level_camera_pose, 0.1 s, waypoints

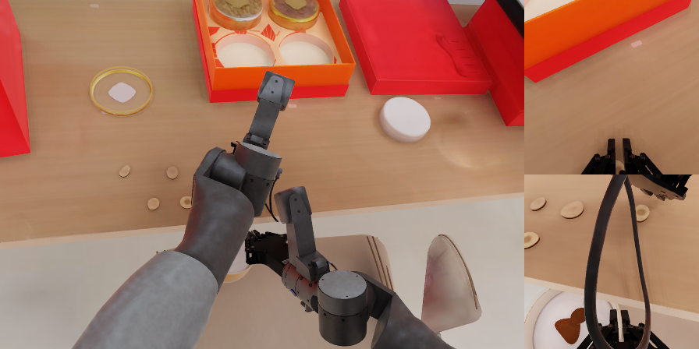R 117 764 342, -41 63 65, 89 14 43, 4. L 111 689 474, 19 73 66, 96 0 -28, 9. Camera 708, 15 84 52, 98 -18 0
R529691335459563565589514543004 L528672368519573566596500472009

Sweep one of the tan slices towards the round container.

R529691335459563566589513543000 L526675366518574565596500473010
